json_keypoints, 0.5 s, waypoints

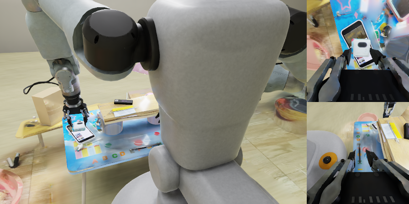R 279 -4 128, 0 76 -65, 100 -1 0, 29. L 470 292 41, 17 -3 -98, -17 -99 0, 52. Camera -473 299 663, 81 -30 -49, -35 -94 0
{"right": {"points": [278.9, -95.6, 206.1, 254.6, -4.2, 128.3, 303.6, -4.5, 128.1]}, "left": {"points": [449.0, 295.6, 158.9, 463.6, 256.5, 40.8, 475.7, 327.4, 40.7]}}

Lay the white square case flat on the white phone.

{"right": {"points": [278.7, -95.6, 206.0, 253.9, -4.1, 128.2, 304.1, -4.4, 128.0]}, "left": {"points": [447.7, 295.1, 145.7, 463.3, 264.7, 27.5, 472.5, 318.2, 27.4]}}
